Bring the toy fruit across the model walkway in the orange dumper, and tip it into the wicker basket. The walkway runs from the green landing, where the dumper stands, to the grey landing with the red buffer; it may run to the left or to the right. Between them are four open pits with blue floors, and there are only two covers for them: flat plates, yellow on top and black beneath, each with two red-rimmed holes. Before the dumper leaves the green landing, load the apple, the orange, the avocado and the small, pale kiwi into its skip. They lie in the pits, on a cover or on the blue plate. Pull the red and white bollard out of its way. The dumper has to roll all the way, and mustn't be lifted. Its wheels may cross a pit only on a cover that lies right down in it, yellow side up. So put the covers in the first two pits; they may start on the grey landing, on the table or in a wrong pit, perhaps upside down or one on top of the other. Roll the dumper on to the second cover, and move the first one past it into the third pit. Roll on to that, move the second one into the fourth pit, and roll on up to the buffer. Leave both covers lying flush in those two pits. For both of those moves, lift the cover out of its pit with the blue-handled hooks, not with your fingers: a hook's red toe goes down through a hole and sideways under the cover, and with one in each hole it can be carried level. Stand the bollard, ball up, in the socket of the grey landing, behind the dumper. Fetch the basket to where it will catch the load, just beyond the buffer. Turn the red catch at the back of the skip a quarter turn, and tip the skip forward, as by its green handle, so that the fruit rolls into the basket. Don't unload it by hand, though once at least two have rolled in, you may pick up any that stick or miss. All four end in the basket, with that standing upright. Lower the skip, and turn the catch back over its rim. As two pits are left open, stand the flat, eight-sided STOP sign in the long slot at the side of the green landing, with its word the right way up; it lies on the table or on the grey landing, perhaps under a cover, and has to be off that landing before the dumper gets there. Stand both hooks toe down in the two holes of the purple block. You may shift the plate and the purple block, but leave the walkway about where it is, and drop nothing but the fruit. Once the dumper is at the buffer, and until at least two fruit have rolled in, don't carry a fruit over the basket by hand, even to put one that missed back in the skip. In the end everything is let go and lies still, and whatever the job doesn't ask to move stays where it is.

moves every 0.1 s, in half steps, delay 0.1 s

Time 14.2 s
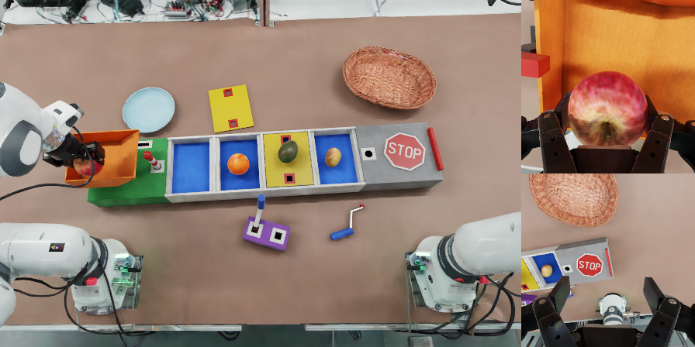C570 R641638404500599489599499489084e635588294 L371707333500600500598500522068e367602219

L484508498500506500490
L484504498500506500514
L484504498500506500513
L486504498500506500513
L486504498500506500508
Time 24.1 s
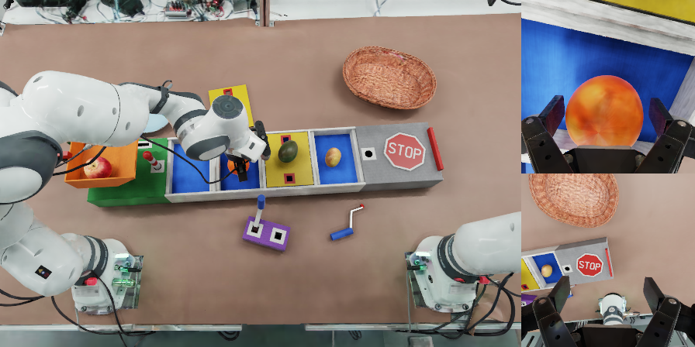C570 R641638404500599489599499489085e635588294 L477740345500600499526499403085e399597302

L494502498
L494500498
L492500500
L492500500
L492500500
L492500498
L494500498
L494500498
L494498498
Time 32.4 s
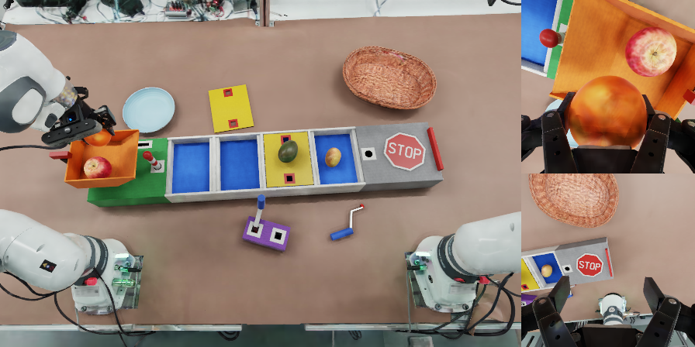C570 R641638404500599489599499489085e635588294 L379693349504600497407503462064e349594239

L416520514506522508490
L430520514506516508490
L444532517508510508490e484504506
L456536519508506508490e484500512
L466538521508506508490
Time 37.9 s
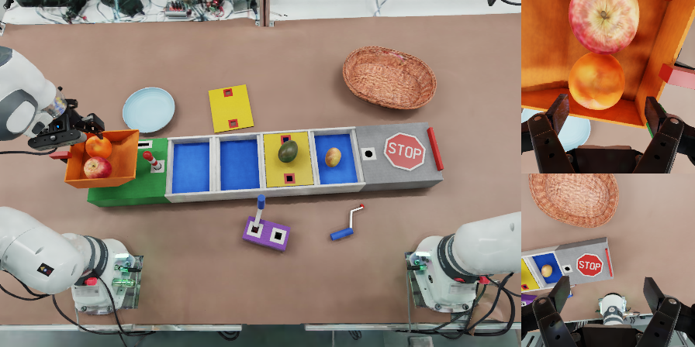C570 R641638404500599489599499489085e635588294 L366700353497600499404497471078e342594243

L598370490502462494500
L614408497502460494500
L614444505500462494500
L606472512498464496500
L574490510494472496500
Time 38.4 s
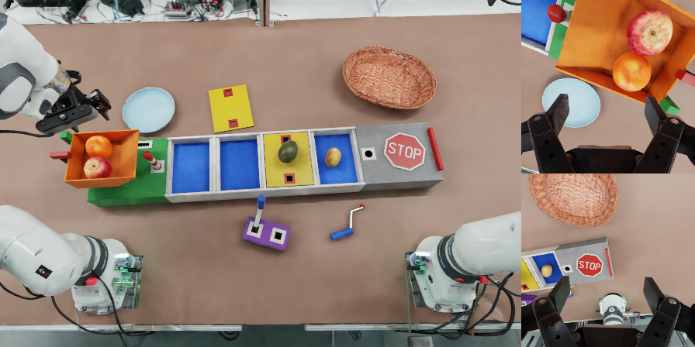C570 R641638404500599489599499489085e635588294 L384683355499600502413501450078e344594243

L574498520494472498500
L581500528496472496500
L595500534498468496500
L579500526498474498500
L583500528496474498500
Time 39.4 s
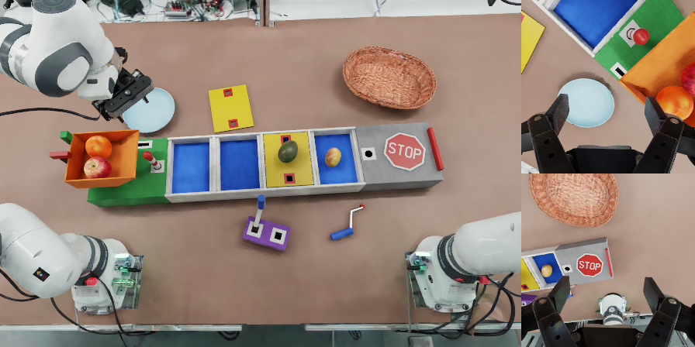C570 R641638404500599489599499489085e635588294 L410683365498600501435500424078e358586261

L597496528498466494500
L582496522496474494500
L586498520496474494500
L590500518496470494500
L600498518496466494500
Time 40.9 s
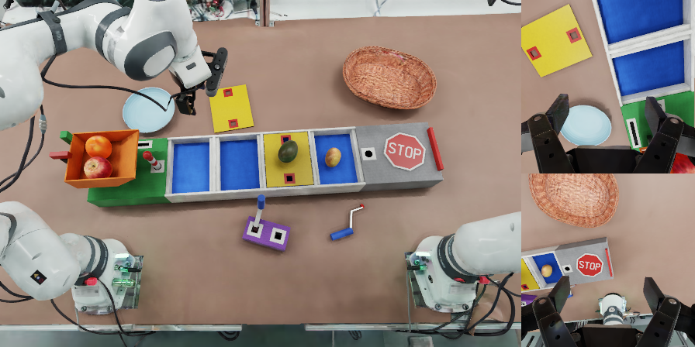C570 R641638404500599489599499489085e635588294 L454683371498600503484503401078e380586281

L585494476494470496500
L593494470494466496500
L575494474494474496500
L577494470492474496500
L579492468492472496500
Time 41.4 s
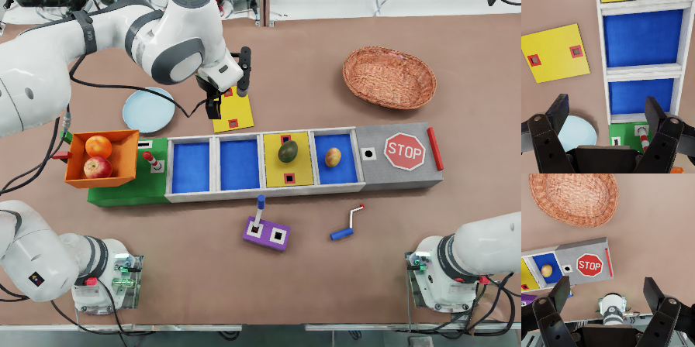C570 R641638404500599489599499489085e635588294 L469684368499600503501503400078e386588285

L589492464492468496500
L573492468494474496500
L577494466494474498500
L579494466494470498500
L587494464494466498500
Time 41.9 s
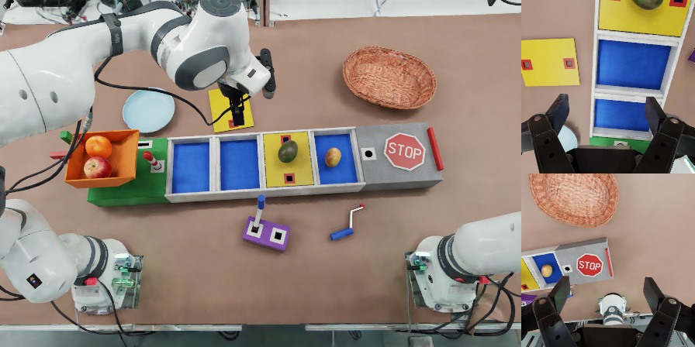C570 R641638404500599489599499489085e635588294 L483684362499600503518503402078e392590288

L569494472494474498500
L571504474494472498500
L573510476494468500500
L579516476494466500500
L583528476496464500500
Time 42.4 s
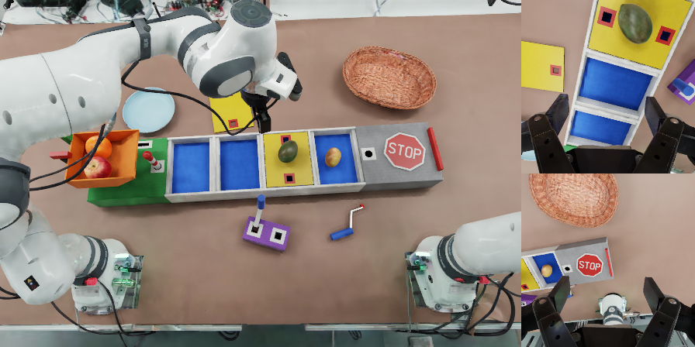C570 R641638404500599489599499489085e635588294 L496686357500600502537502407078e399593291

L581540478496462500500
L572544484496464500500
L564556493498464498500
L556558501500466498500
L548556505500468498500
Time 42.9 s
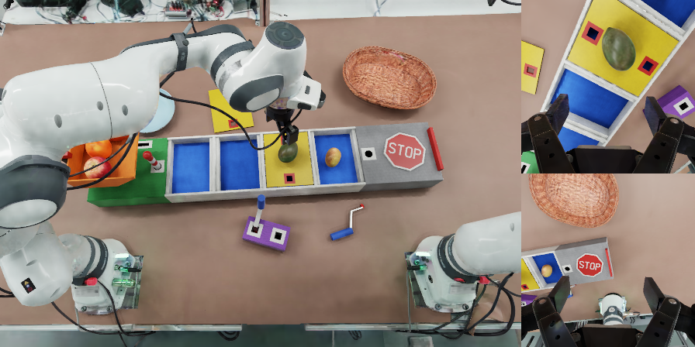C570 R641638404500599489599499489085e635588294 L509697352499600500557501418078e408599295

L540546507500472498500
L526524509500482498500
L520516510502486498500
L514512510502488498500
L514512510502488498500
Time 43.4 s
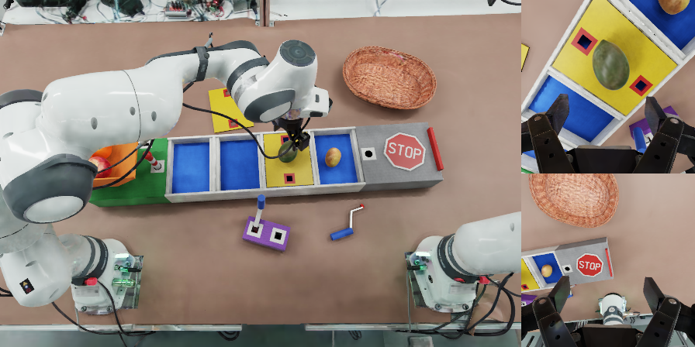C570 R641638404500599489599499489085e635588294 L514705352499600500567501426078e414603297

L512512510502488498500
L512512510500490498500
L512510510500490498500
L512508510500490498500
L512508510502490496500
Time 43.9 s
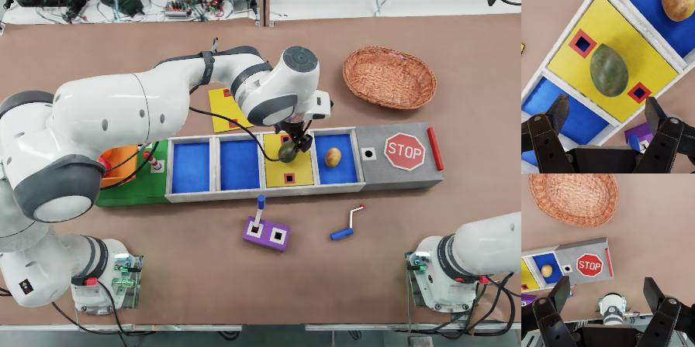C570 R641638404500599489599499489085e635588294 L516709352498600500571501430078e416605298

L510504508502494496500
L508500508e496502510
L504494508e494500510
L502492506
L502490506
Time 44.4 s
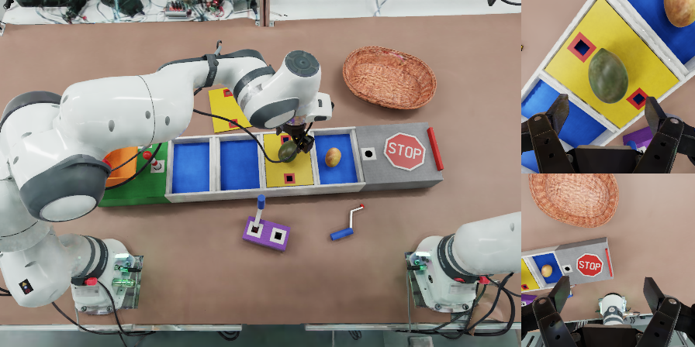C570 R641638404500599489599499489085e635588294 L517711352499600501572502431078e417606299

L502490506
L502490506
L502490506
L500490506
L500492504
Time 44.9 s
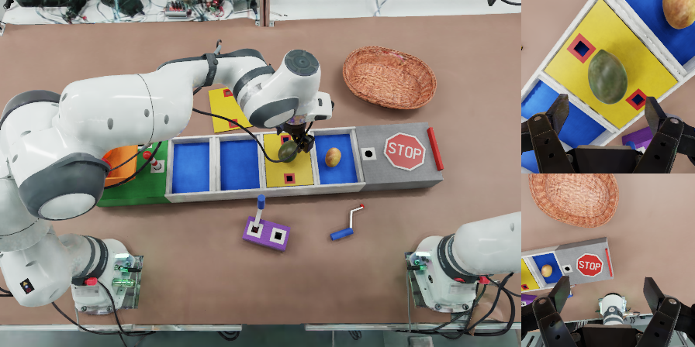C570 R641638404500599489599499489085e635588294 L517710353500600501573501431078e416606299

L498494502
L498496498
L498496496
L498496496
L498496496
L498496496
L498496498
L498498498
L498498498
L498498498
L498498498
L496522498
L496546498
L496568498
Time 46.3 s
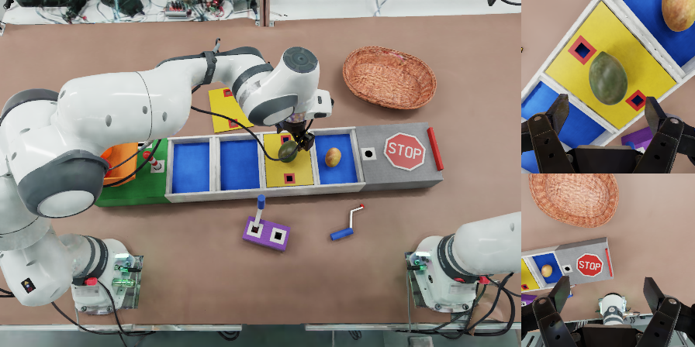C570 R641638404500599489599499489085e635588294 L517711353500600501573500432078e416606300

L498582498
L500568498
L500564500
L500556502
L500552502
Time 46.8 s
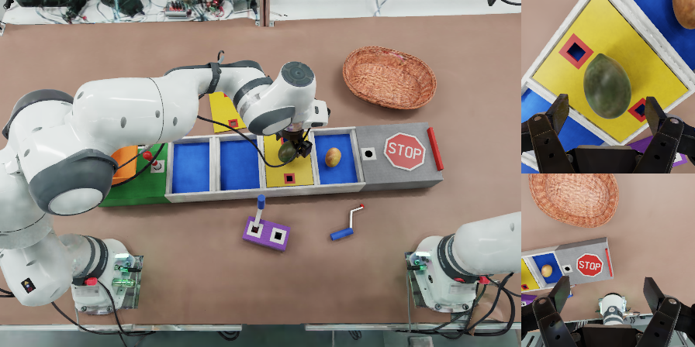C570 R641638404500599489599499489085e635588294 L517721353500600500573500431078e418609301

L500540502
L500538502
L498534502
L498534502
L498534500
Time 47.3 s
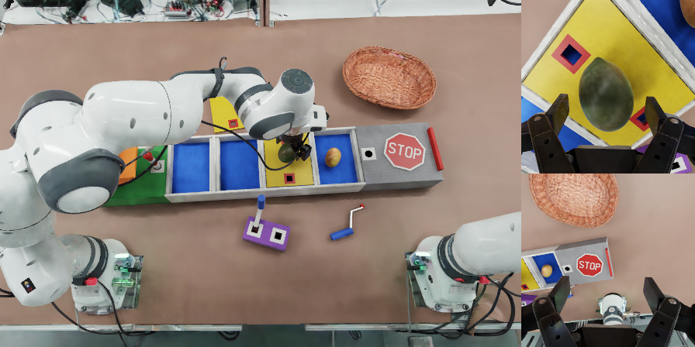C570 R641638404500599489599499489085e635588294 L517726352501600500573500431078e419610302

L498536502
L498536502
L498532502
L498526502
L498520502
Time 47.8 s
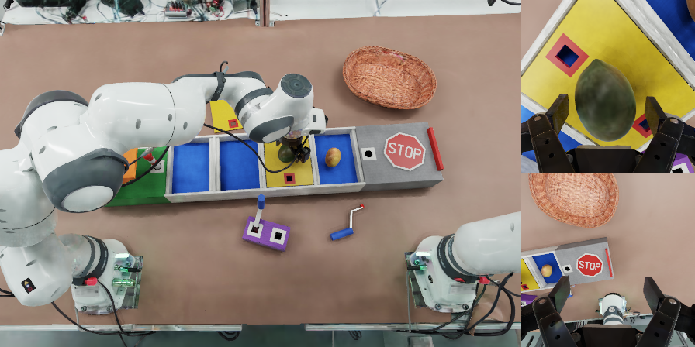C570 R641638404500599489599499489085e635588294 L517730352501600500573500431078e420611303

L498516502
L498514502
L498512502
L498510504
L500506504
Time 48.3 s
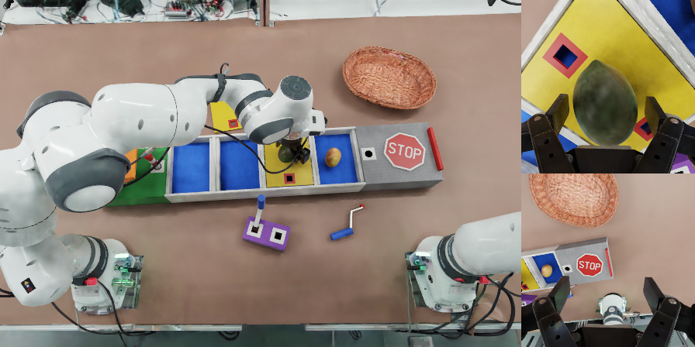C570 R641638404500599489599499489085e635588294 L517732352500600500573500432078e421612303

hold
hold
hold
hold
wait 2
L502498500500498500460
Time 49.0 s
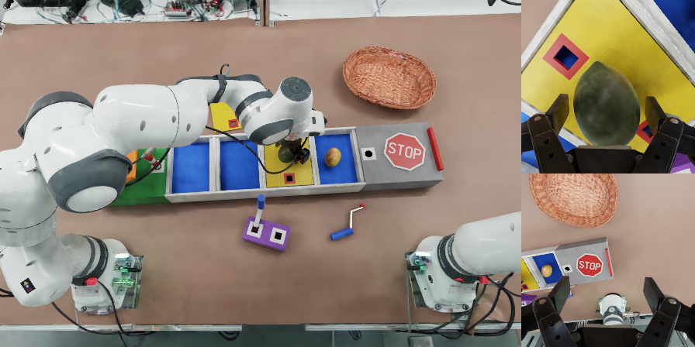C570 R641638404500599489599499489085e635588294 L517732352500600501573500432078e421612303

L502498500500498500460
L502498500498500500460
L502498500498500500460
L500498500498500500460
L500498500498500500460
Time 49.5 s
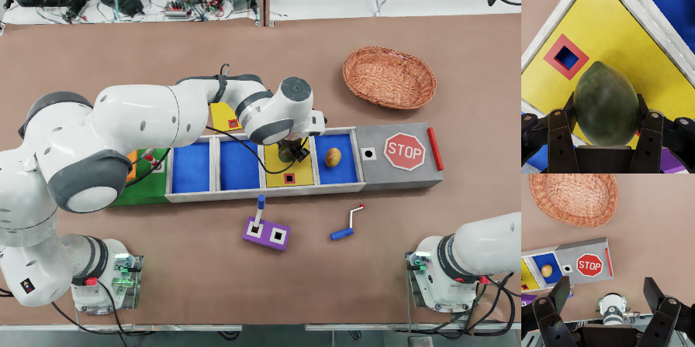C570 R641638404500599489599499489085e635588294 L517732353500600501573500432055e421612303

L500498500498500500460
hold
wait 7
L498472498
L498444498
L480416504
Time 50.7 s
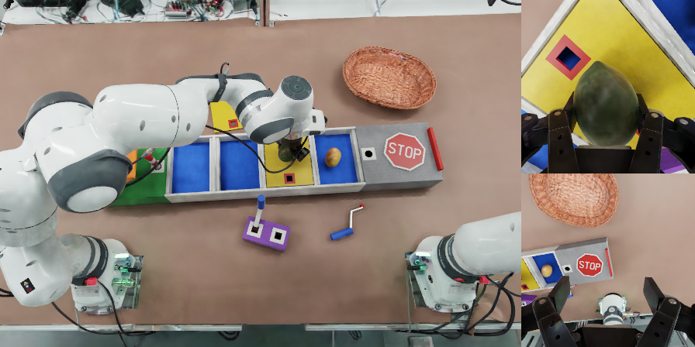C570 R641638404500599489599499489085e635588294 L517730353500600501574501432055e420611303

L460396507498498500490
L432406514498496500490
L410424518
L396446518498498498490
L412470506
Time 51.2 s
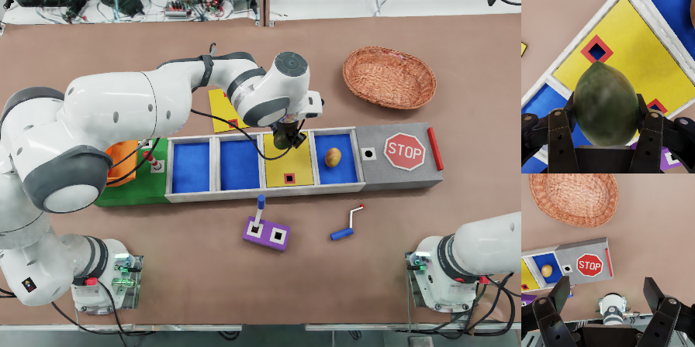C570 R641638404500599489599499489085e635588294 L509716359499600501576501435055e414606301

L410478504498498498490
L410480504
L404478510500498498490
L420480506
L416478510502498496490
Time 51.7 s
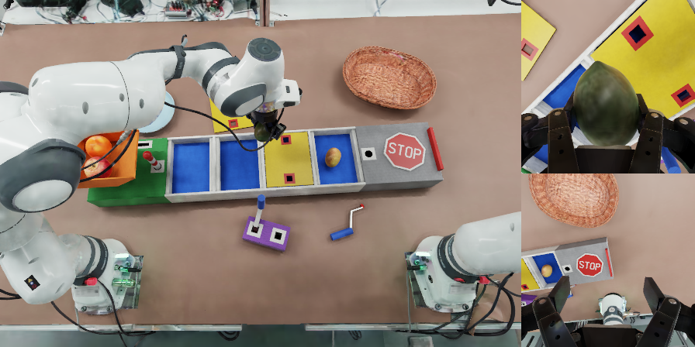C570 R641638404500599489599499489085e635588294 L495713364498600499578501438055e406600300

L414476510
L404476514502498494490
L422478508
L418478506502498494490
L414478506
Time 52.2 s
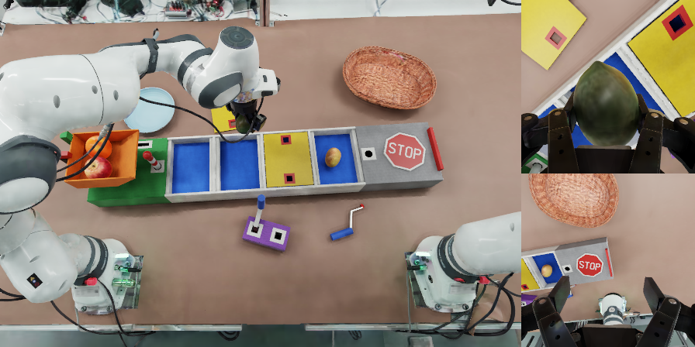C570 R641638404500599489599499489085e635588294 L481710369498600500581502441055e399596297

L406476508502498496490
L422480504
L418478500502498494490
L414478496502498494490
L404476496502498494490
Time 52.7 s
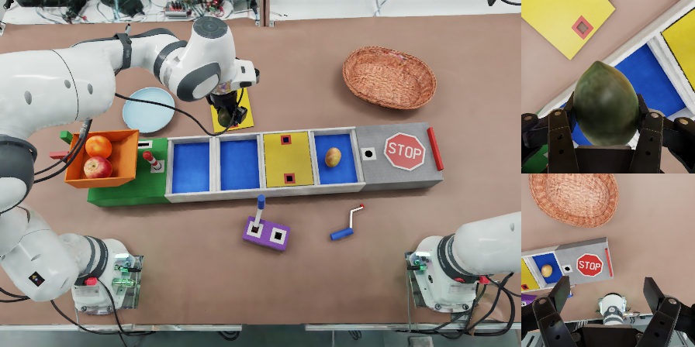C570 R641638404500599489599499489085e635588294 L468707373497600500583502444055e393592294

L420480492
L418478488502498494490
L414478484502498494490
L404476484502498494490
L420480482502500494490
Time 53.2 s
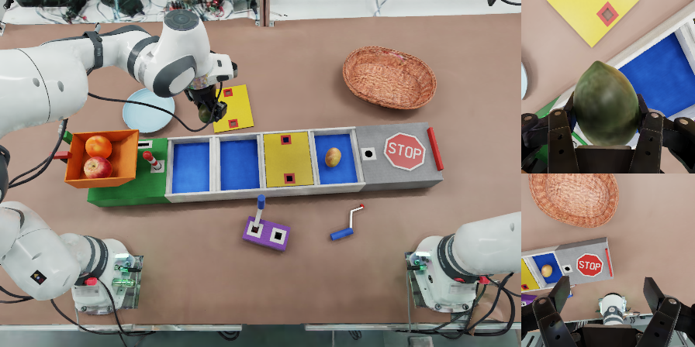C570 R641638404500599489599499489085e635588294 L453705374497600499585502447055e386589290

L419478476502498494490
L415478470502498494490
L407476466502498494490
L423480468
L419478462502500496490
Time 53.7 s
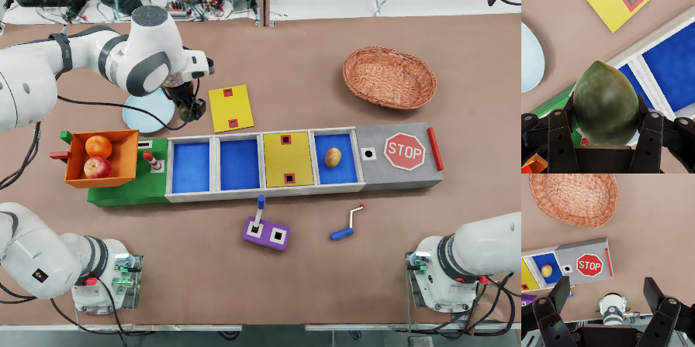C570 R641638404500599489599499489085e635588294 L438702373498600499587501450055e378587283

L415478458502498496490
L405478454
L419482458
L415480454504500498490
L411478450504500498490
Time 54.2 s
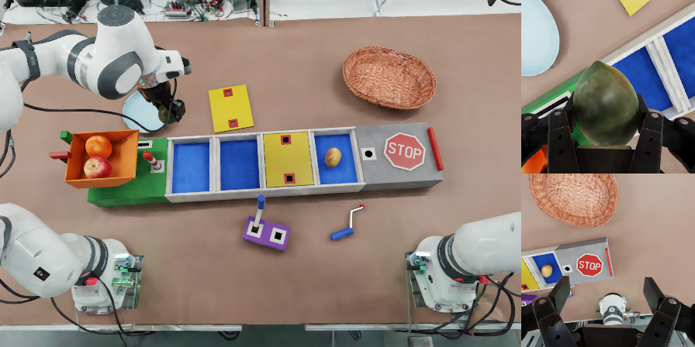C570 R641638404500599489599499489085e635588294 L426699370500600499589499454055e371585275

L401478446504498500490
L417482454e452504415
L413480454e454508411
L411480452506502500490
L403480448506500502490
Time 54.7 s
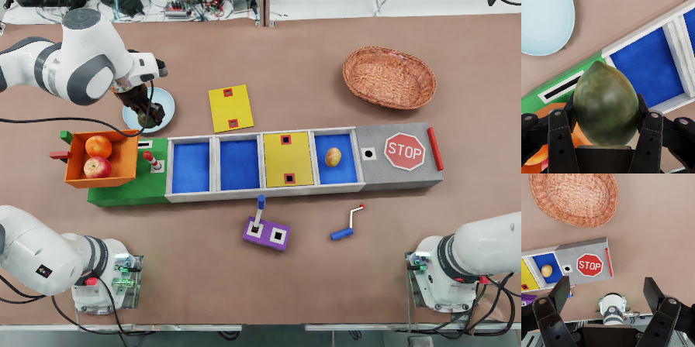C570 R641638404500599489599499489085e635588294 L412696364501600498590498457055e364585265

L421484454
L419484452506502502490
L413484452506500500490
L403484450
L419488458
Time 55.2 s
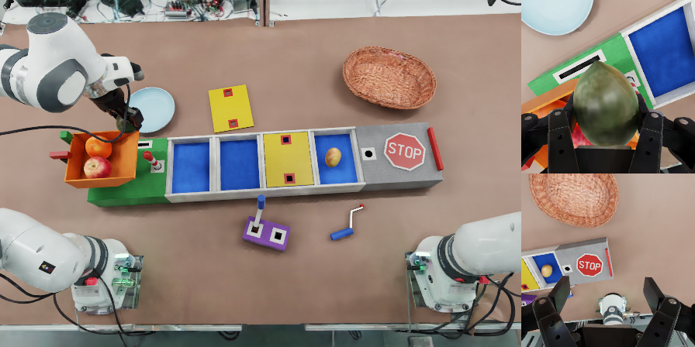C570 R641638404500599489599499489085e635588294 L398693359500600498592499461055e359587254

L423508456506502500490
L427528456506502502490
L443530463
L461544471506504500490
L476548483508504500490
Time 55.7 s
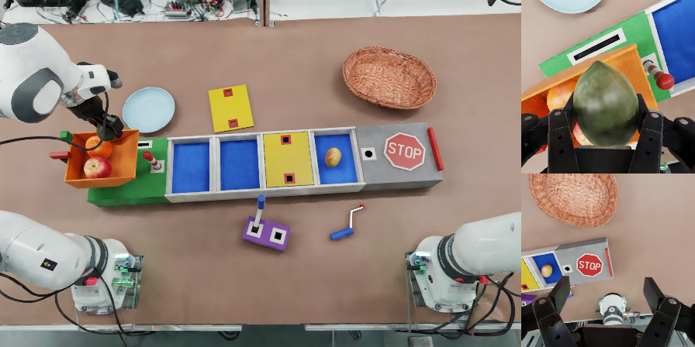C570 R641638404500599489599499489085e635588294 L387695354500600497593499463055e356589247

L484552488508506500490
L486544490506506500490
L488540494506506502490
L488536498506506502490
L488534500506506502490
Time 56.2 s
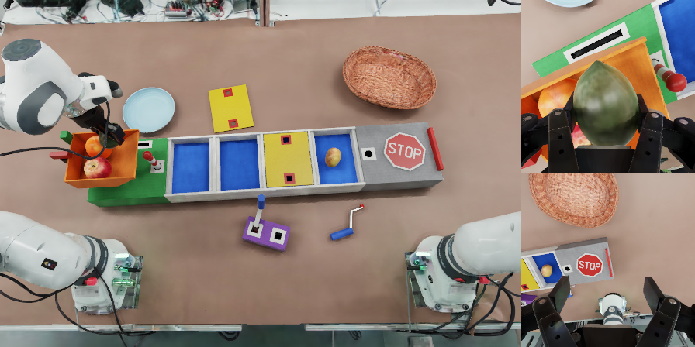C570 R641638404500599489599499489085e635588294 L386702352501600498593498463055e355589247

L488536502504506502490
L488536502504506502490
L488536504504506502490
L488534504504506504490
L488530502504506504490
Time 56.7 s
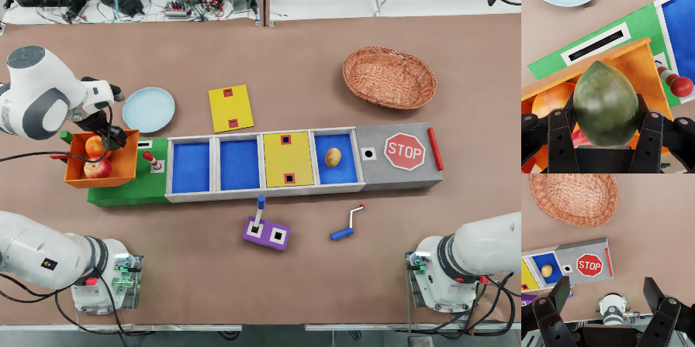C570 R641638404500599489599499489085e635588294 L386706352501600499593498463055e356589248

L490524502504506504490
L490518502504506502490
L490516502504506502514
L490516502504506502513
L490516502504506502513
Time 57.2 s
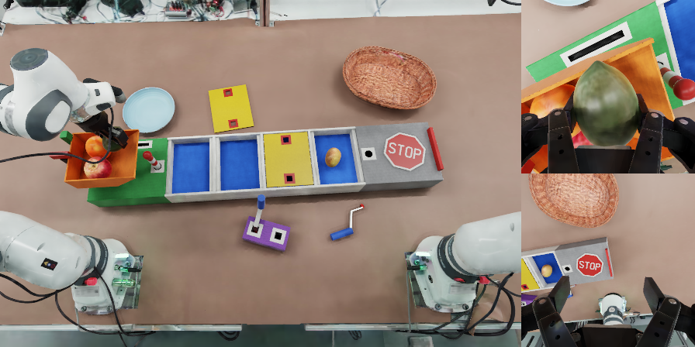C570 R641638404500599489599499489085e635588294 L386707352501600499593499463060e356588249

L490516502504506502507
L490516500504506502500
L490514500
L492510498
L496506500
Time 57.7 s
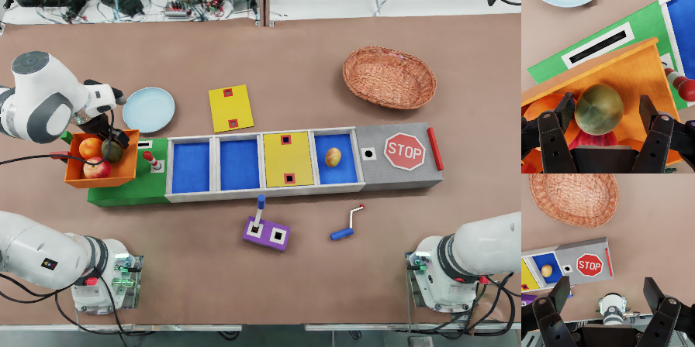C570 R641638404500599489599499489085e635588294 L385708352501600500592499462068e356588249

L496504500
L496502500
L496502500
L496502500
L496502500
L496502500
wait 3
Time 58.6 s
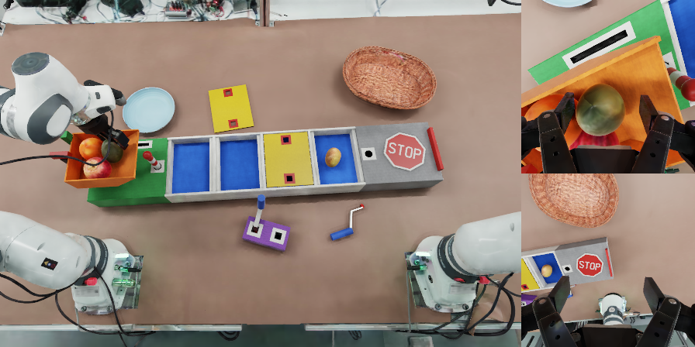C570 R641638404500599489599499489085e635588294 L385709352500600500592500461068e356588249

hold
hold
hold
R480520500500502500489 L500470500
R460538499502502500489 L500442500
R438558499502504500490 L498418506
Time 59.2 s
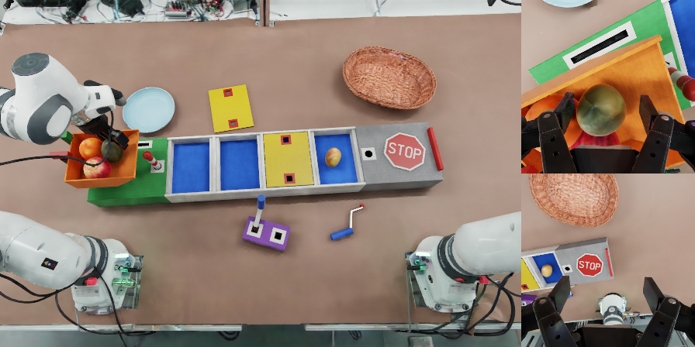C570 R640639404500599489599499489074e634588294 L385708353500600500592500461068e356589248

R424574498502506500500 L496398508
R420576492504508500500 L496394508
R422574488504508500500 L492394516
R426572484504508500500 L489398526
R428568480506508500500 L485400534
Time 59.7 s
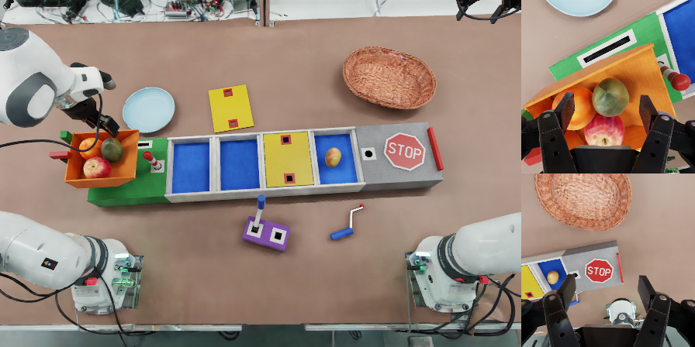C570 R626652406501599489599498487074e632588294 L383692357500600501592501461068e355590246

R428568478506508500500 L481406544
R429566476506508500500 L479410550
R427566474506508500500 L477416555
R449546475504506502500 L485442542494500500500
R449548473504506502500 L487446546492500502500
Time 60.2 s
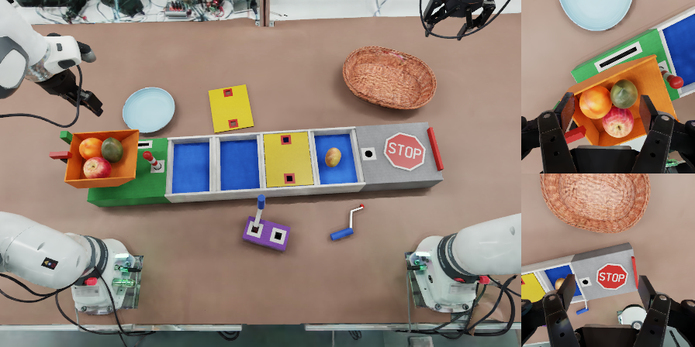C570 R613664405501600490599497484074e630588293 L378676365501600504592501461068e355589247

R449548471506508502500 L487444550492500502500
R437556467506508502500 L485432558492500502500
R449544469506508502500 L491444546492500500500
R447546461504508502500 L493448542492500500500
R445548459506508502500 L497454538492500500500
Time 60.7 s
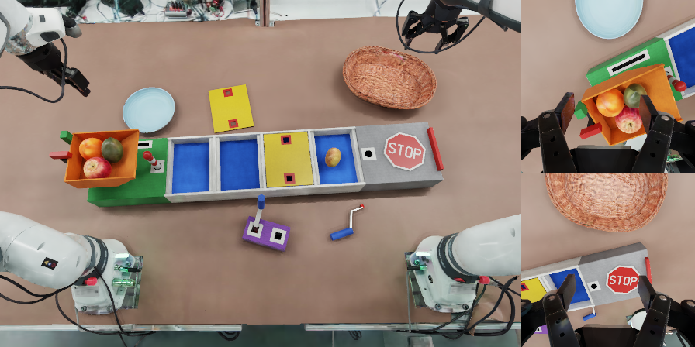C570 R604674403501600491598497481074e629588292 L373667374499600503592502461068e357587253

R439554455506508502500 L499452538494500498500
R433560446506508502500 L505462528494502498500
R433560438504508502500 L510474518494502498500
R435558437506508502500 L516486506494502496500
R440556431506508502500 L518490500494500496500
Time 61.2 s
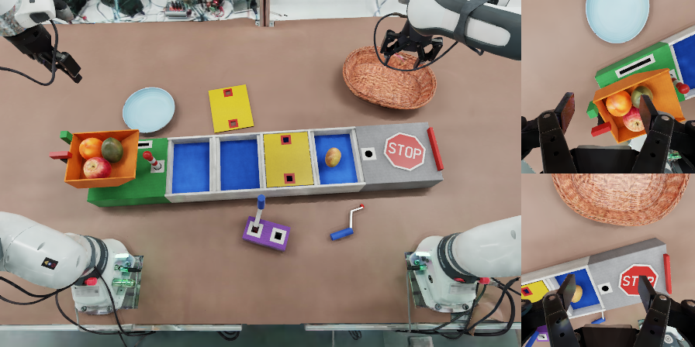C570 R592685397501600493598497478074e627587290 L371662379498600503592503461068e358586258

R442554427506510502500 L518492498494500496500
R444552425506510502500 L520492498494500496500
R446550421506510502500 L520492498494500496500
R448548419506508502500 L520492498494500496500
R450546417506508504500 L520492498494500496500
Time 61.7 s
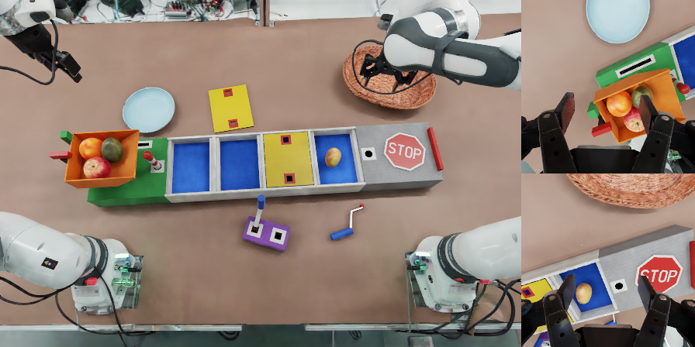C570 R581696387502600494597497475074e626587287 L370662379498600503592503461068e358586258

R452546417506508504500 L520492498494500496500
R452546417506508504500 L520492500494500496500
R454546417506510502500 L516494500
R454546417506510502500 L512496502
R454546417504510502500 L510498500
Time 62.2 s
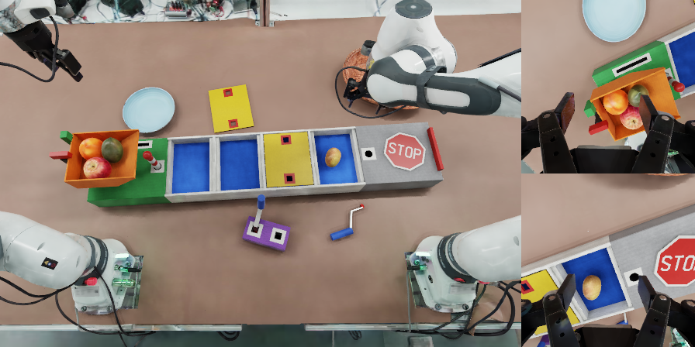C570 R570706375501600496596498471074e625587284 L372662379499600500592501462068e359586260

R454544419504508502500 L510498498
R456544421506508502500 L510498498
R458540427506508502500 L508498496
R463536435506508502500 L508498496
R471530445504506502500 L508498496
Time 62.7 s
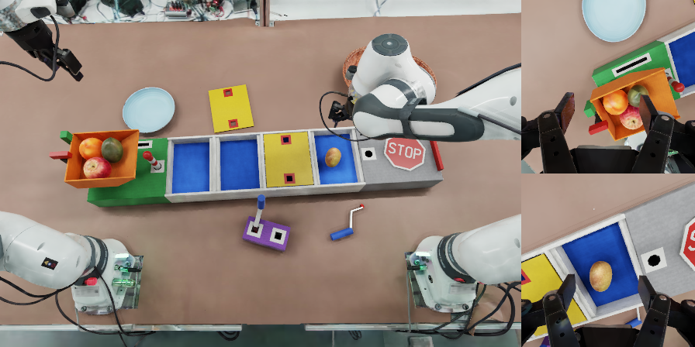C570 R561714362501600497595498468074e623587282 L372662379499600500592501462068e359586260

R485522462504506502500 L508498498
R489518468504504502500 L508498498
R489518472 L508498498
R489518472 L508498498
R489516474502504500500 L506498498
